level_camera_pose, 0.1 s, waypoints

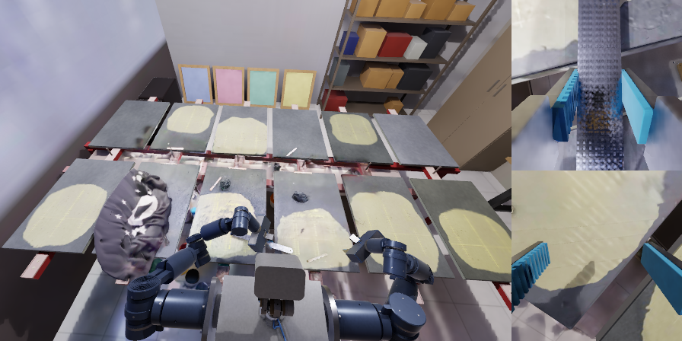R 488 986 340, -6 94 32, 78 -16 61, 70. L 100 1050 366, 48 87 -15, -30 -1 -95, 28. Camera 1063, 2 77 64, 100 -2 0
R622747335494594532578484561070 L525762341548587485470499405028

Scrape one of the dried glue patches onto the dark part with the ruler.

R617741337486592536575486565046 L524757345548586485471499404000
